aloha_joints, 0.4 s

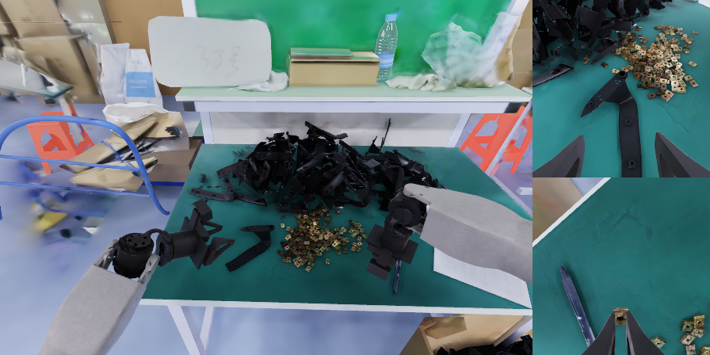R joints -62 -55 77 101 19 7 83, 552 -237 48, 0 -1 -100, 62 78 -1, 8. L joints 5 34 -8 -111 16 35 42, 583 163 125, 56 -71 -41, -80 -60 -6, 54. Torso joints -415. Base. Camera 155 61 634, 79 0 -61, 0 -100 0
[0.085, 0.590, -0.145, -1.935, 0.276, 0.606, 0.740, 0.60, -1.075, -0.965, 1.340, 1.763, 0.336, 0.114, 1.449, 0.09, -0.415, 0.000, 0.000, 0.000]

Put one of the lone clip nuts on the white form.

[0.085, 0.590, -0.145, -1.935, 0.276, 0.606, 0.740, 0.61, -1.096, -1.112, 1.357, 1.659, 0.312, 0.379, 1.361, 0.06, -0.415, 0.000, 0.000, 0.000]
